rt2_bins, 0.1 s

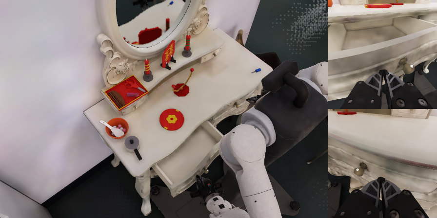R 229 -280 73, 79 29 -54, 34 -94 0, 0. L 93 231 59, 79 -29 -54, -34 -94 1, 0. Camera -124 614 1357, 41 -33 -85, -63 -77 0

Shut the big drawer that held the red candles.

0 128 128 128 128 128 128 255 131 128 128 128 128 128 255
